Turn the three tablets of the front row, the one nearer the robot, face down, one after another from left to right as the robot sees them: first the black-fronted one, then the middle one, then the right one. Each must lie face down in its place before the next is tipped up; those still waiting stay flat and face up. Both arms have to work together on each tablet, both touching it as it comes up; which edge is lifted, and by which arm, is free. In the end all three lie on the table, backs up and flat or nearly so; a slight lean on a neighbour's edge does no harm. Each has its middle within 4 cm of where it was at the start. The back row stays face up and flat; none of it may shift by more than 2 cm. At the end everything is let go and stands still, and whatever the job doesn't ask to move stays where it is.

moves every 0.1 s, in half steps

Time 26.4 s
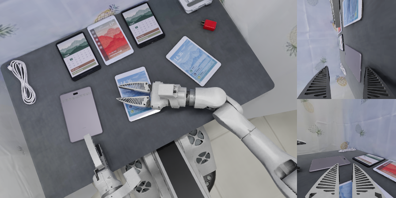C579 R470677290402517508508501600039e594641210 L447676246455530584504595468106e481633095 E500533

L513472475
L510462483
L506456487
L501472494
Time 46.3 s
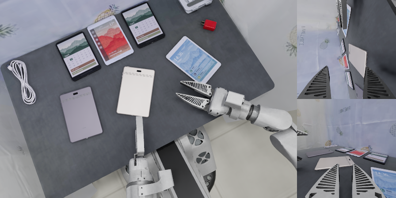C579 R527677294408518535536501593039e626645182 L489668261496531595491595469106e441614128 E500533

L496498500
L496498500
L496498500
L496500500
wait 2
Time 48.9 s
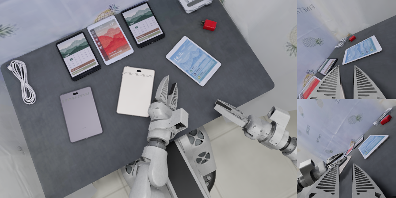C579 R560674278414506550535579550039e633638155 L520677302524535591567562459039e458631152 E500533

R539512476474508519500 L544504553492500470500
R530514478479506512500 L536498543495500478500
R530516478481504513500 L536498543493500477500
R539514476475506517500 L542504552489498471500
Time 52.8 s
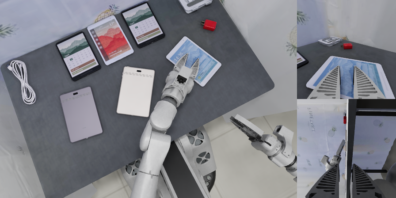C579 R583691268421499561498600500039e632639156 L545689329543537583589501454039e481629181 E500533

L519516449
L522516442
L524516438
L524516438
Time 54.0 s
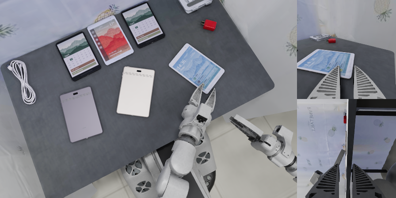C579 R582691268421499561498600500039e632639156 L560689297543537583589501454039e481642154 E500533

L525516441e514514449
L515514458e511510466
L513514462
L513514462
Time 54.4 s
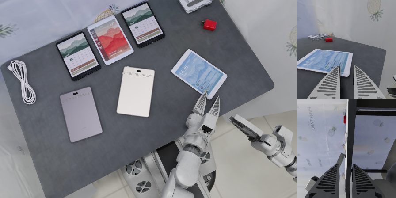C579 R582691268421499561498600500039e632639156 L563689290543537583589501454039e482644147 E500533

L515514463
L511514470
L507514475
L506514476
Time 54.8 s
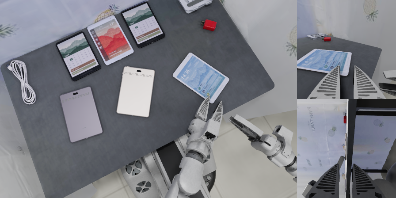C579 R582691268421499561498600500039e632639156 L565689285543537583589501454039e483644143 E500533

L507514479
L507514479
L507514479
L505514480
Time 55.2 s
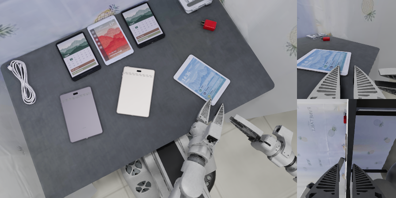C579 R582691268421499561498600500039e632639156 L566689283543537583589501454039e483645141 E500533

L504514482
L504514486
L502514490
L501514492
L501514492
L501514492
L501514492
L501514492
L501514492
L501514492
L501514492
L501514492
L501514492
L501514492
L502504496
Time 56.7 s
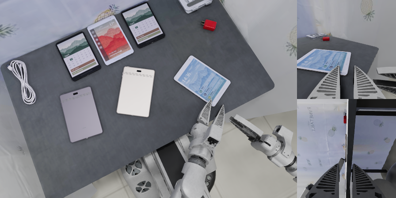C579 R582691268421499561498600500039e632639156 L567689282543537583589502454039e483645141 E500533

L499496502
L499486502
L499474502
L491478520
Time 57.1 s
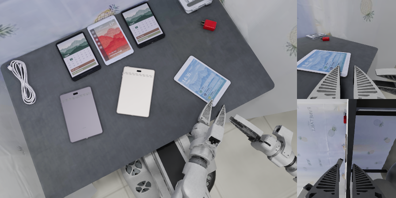C579 R582691268421499561498600500039e632639156 L566687282543538582588502453039e483644142 E500533

L482488540
L473494556
L468494565
L469492563
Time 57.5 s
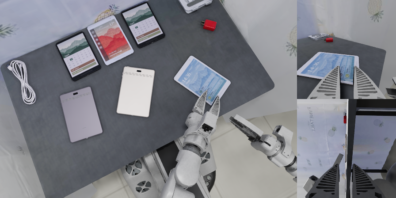C579 R582691268421499561498600500039e632639156 L561687292542539582588501453039e482643149 E500533

L471488564
L469488567
L471488564
L473488560
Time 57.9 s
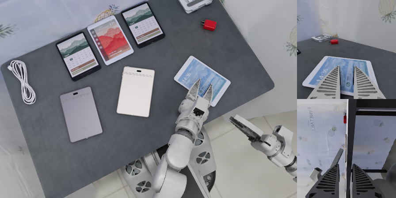C579 R582691268421499561498600500039e632639156 L555686304542539582588501453039e480640158 E500533

L474488558
L483496536
L495504515
L501514503
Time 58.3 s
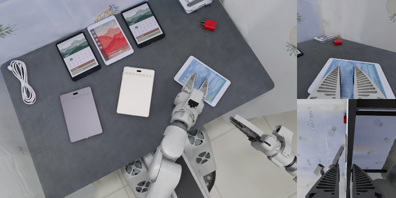C579 R582691268421499561498600500039e632639156 L552687309542539582589501454039e480639163 E500533

L502518501
L502522496
L499524493
L503522484
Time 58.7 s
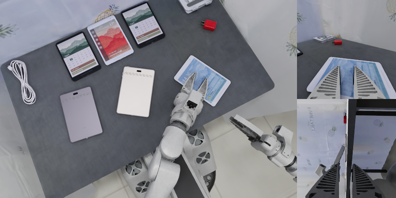C579 R582691268421499561498600500039e632639156 L552689310543536583589502454039e480639162 E500533

L507520475
L514520465
L516520459
L518520455
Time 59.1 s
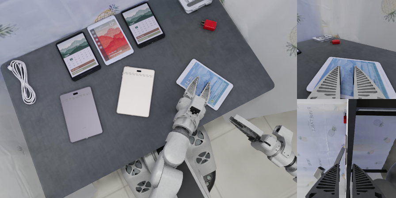C579 R582691268421499561498600500039e632639156 L555689304543536583589502454039e481641158 E500533

L519520454
L520520452
L520520452
L520520452
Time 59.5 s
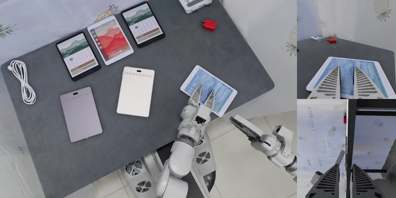C579 R582691268421499561498600500039e632639156 L559689297543536583589502454039e481642152 E500533

L520520452
L520520452
L519520454
L512520468
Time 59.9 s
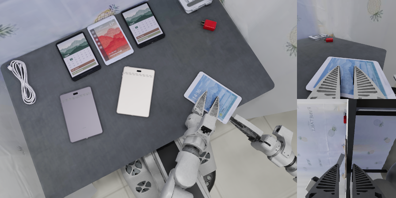C579 R582691268421499561498600500039e632639156 L562689290543536583589502454039e482644146 E500533

L511520472
L511520470
L512520468
L508520473e509504480
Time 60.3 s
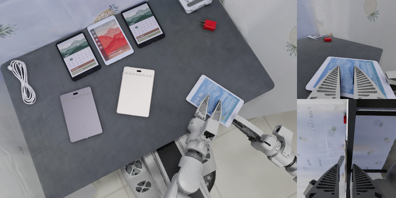C579 R582691268421499561498600500039e632639156 L564689286543536583589502454039e483644144 E500533

L506520476
L507520479
L507520479
L507520479
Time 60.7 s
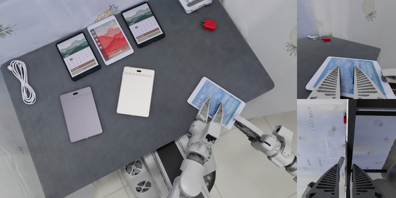C579 R582691268421499561498600500039e632639156 L566689284543536583589502454039e484645141 E500533

L506520476
L505520480
L502520486
L500520489
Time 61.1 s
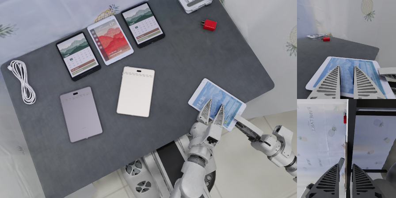C579 R582691268421499561498600500039e632639156 L566689283543536583589502454039e484645140 E500533

L500520489
L500520489
L500520489
L500520489
L500520489
L500520489
L500520489
L500520489
L500520489
L500520489
L500520489
R499500506500496500500 L500518491
R500500511500492500500 L499516493
R500500511500488500500 L499514493
R500500511500488500500 L498512495
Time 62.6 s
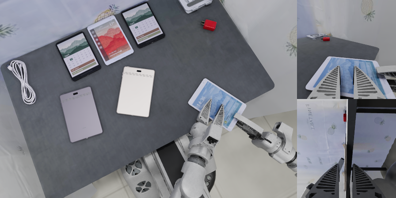C579 R582691269418498558498600500039e634640160 L566689282543536583589502454039e484645140 E500533

R500498509501492498461 L498512495
R500498504500496500461 L498512495
R498500499500498500481 L497512497
R499500497500500500493 L497512497
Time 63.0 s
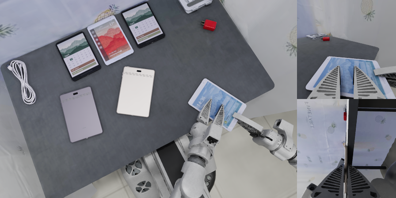C579 R582691271417498555498600500007e636640164 L566689282543537583589502454039e484645140 E500533

R499500497500500500493 L498512495
R498500499500500500493 L498512495
R498496499504500495493 L498508499
R499490497510500493493 L501504503
R501482498518500489493 L503496503
R502474501522500486493 L502488501
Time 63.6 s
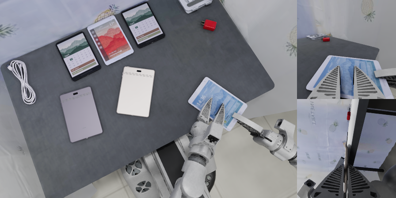C579 R582690270416500554505599509008e636639161 L567687283543537583589502454039e484645141 E500533

R499468508528500482493 L498482505
R496466514533500480493 L494478513
R495462522533502480493 L493476521
R493462525533502480493 L492476527
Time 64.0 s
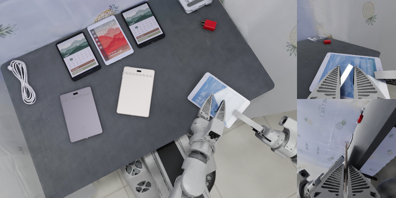C579 R580685273416501554520593530008e635638158 L565682286543538582589502454039e484645144 E500533

R490464531534500478493 L489474534
R487464534534500478493 L487474538
R483464538535500481493 L484472541
R482464540535500481493 L483470543
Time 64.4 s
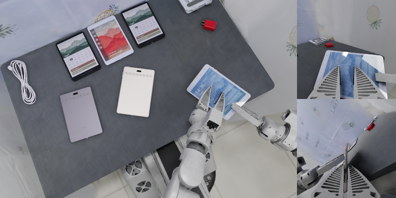C579 R578680280416503554535579550008e634639158 L563677293543538582588501453039e484643151 E500533

R483466538535500481493 L485472542
R482468536535500481493 L486474540
R482470529535500481493 L488476532503500499500
R485472524535500481493e499502508 L489478528
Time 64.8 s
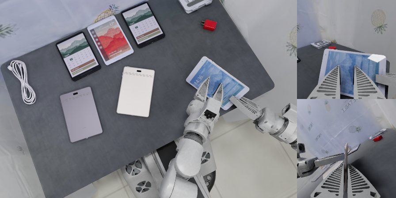C579 R576677287417503555547558566008e632640161 L560673300543538582588502453039e483642156 E500533

R486474522535500481493e500502509 L491478525505500498500
R487474518534498478493 L494478524506500496500
R485476519534498478493 L490480522506500496500
R482476520534498478493 L487478523508500497500
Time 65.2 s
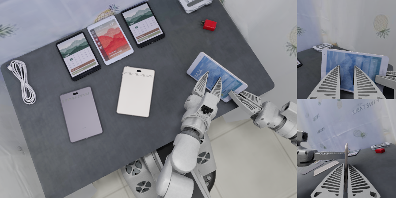C579 R574674292418504557555533577008e632641163 L558669304543534584589502454039e482641158 E500533

R480478520532498477493 L486480522509500495500
R479480517530498476493 L484482521509500495500
R478480519531498475493 L484482521511500496500
R477480518529498474493 L483482523511500494500
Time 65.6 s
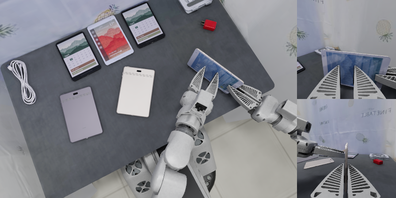C579 R572672297419508558559505581008e631642165 L555667308544528585589502454039e481641158 E500533

R477482518529498474493 L481484522511500494500
R477482518528498473493 L481486522511500494500
R475482517528498471493 L483488523511500496500
R475482517527498470493 L483488523511500496500
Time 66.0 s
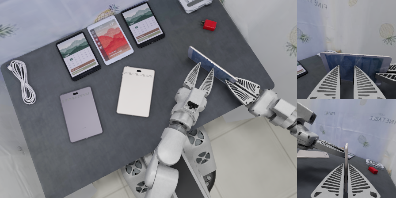C579 R570670302422514561558477578008e632642167 L551667312544521587589502454039e480640159 E500533

R475484517526498472493 L483488523509500495500
R475484517527496470493 L483490523510500493500
R477484518525496470493 L485492524509500495500
R476484515525496470493 L486492522509500495500
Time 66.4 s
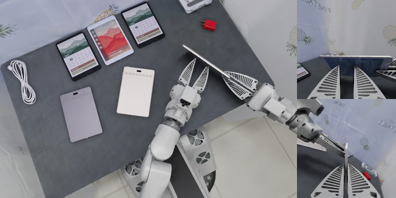C579 R567669307426521564549451572008e634641169 L547667316545515588589502455039e479639161 E500533

R476486515525494470493 L485496519508502497500
R477490516522494471493 L485498519506502496500
R477490516522494471493 L487502518
R480492515525494470493 L489506519
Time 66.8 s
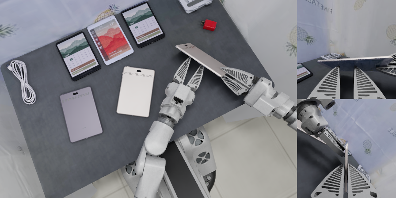C579 R564668310429527565532430564008e635641171 L544670319545513588589501454039e479638163 E500533

R483492514525492470493 L480502504
R484492515524492471493 L471498491
R486496516524492471493 L460500473
R487498514524492471493 L454504461
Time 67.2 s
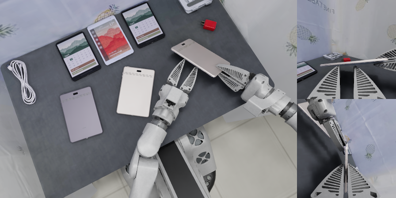C579 R562669313432531566514417554008e638640174 L539671317546512588589501454039e476638161 E500533

R488500512524492471493 L450502455
R488498512524490471493 L447498452
R491502509526490472493 L450506451
R492506507524490476493 L459514455
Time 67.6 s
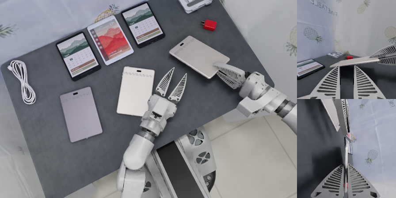C579 R560671315436535568489408537008e640639177 L527671307546511588589501454039e471639150 E500533

R492504503516492485493 L474510471
R497504503511494490493 L481510478
R497506501510494492493 L482514481
R497508501510496493493 L481516483
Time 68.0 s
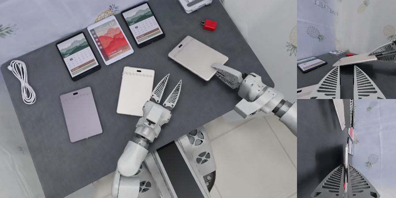C579 R560674315436535568479406529008e642638178 L523674303546511588589501454039e469639146 E500533

R499506502509496495493 L482514485
R499504502506496496493 L486510487
L493506492
R497502503 L494502495
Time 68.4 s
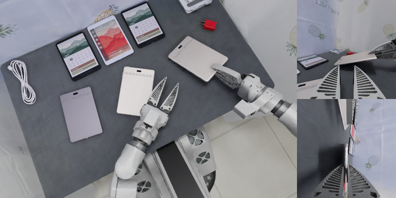C579 R560675315436535568476406525008e643638179 L521676301546512588589501454039e468638144 E500533

R497506501 L494500495
R497508501 L492498494
R497508501 L494498495
R497506501 L494498495e505504494
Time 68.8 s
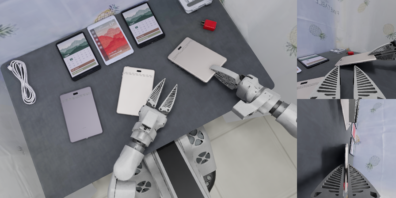C579 R560678315435535568476406525008e642638179 L520677300546512588589501454039e468638143 E500533

L496496498
R497496501
R497494501
R497494501
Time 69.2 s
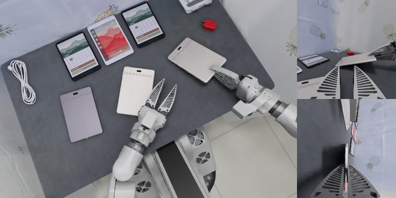C579 R560678315435535568476406525008e642638179 L520677299546511588589501454039e468639143 E500533

R499496502
hold
hold
hold
R500500500500500500540 L501496494502500501520
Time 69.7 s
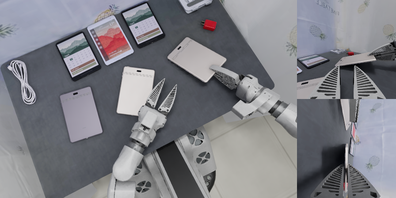C579 R560678316435534568476406525013e642638179 L520676299546511588589501454044e468639142 E500533

R500500500500500500540 L499494488502500501520
R507500494500500500540 L498490481500500500512
R515500487500500500540 L497486479
R523502478500500500540 L496486474
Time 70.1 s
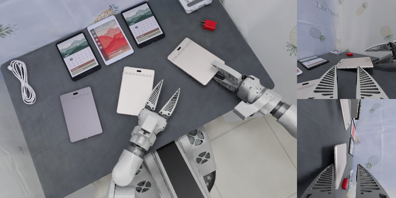C579 R561677314435533568477406524075e643638178 L520673296546511588589502454058e467639138 E500533

R524504471499500497540 L495486472
R527500470499500497525 L496486470
R528498471498500499511 L498488471
R523488473 L498488471
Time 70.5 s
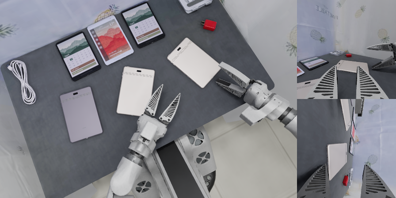C579 R566675310435533569477406524106e646635173 L520669290546511588589502454058e466638132 E500533

R518478475 L498488471
R513472482 L499488473
R508474486 L498490475
R506478492 L498492481
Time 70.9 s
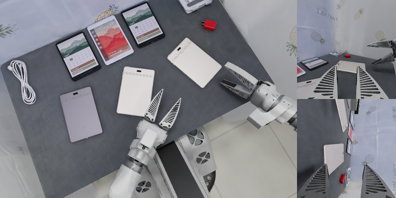C579 R568668307435533568477406524106e649633170 L519666285546511588589502454058e465637127 E500533

R505484494 L499496487
R505486498 L497498492
R505490498 L498500495
R504492500 L498500495
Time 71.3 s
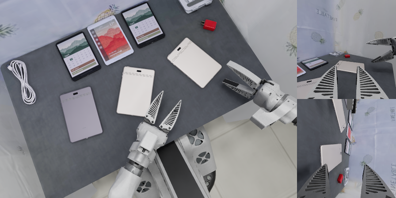C579 R568665307435533568477406524106e650633170 L520665284546511588589502453058e465636125 E500533

R504494500 L498500495
R504492500 L497500497
R505492498 L497500497
R505496498 L497500497
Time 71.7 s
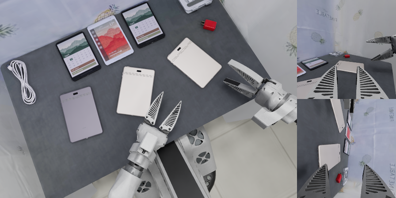C579 R568662307435533568477406524106e651632170 L520665283546511588588502453058e464636124 E500533

R504502500
R504506500
R504506500
R504506500
R504506500
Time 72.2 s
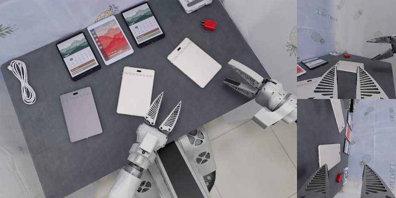C579 R568662307435534568477406525106e651632170 L519665283546511588589502454058e464636124 E500533

R503504499
hold
hold
hold
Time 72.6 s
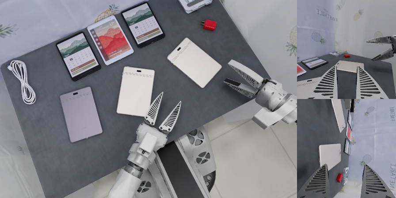C579 R568662306435534568477406525106e651632170 L519665283546511588589502454058e464636124 E500533

hold
hold
hold
hold
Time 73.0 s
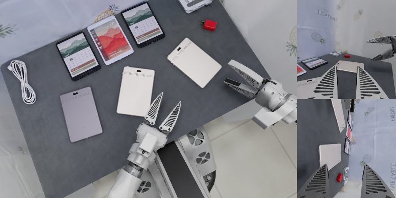C579 R569662306435534568477406525106e651632170 L519665283546511588589502454058e464636124 E500533

hold
hold
hold
hold
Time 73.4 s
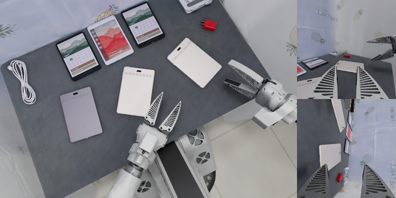C579 R569662306435534568477406525106e651632170 L519665283546511588589502454058e464636124 E500533

hold
hold
hold
hold
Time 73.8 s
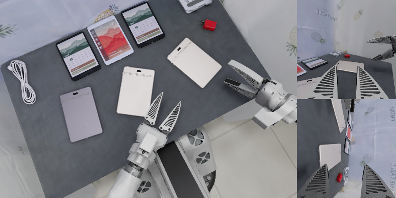C579 R569662306435534568477406525106e651632170 L519665283546511588589502454058e464636124 E500533

done
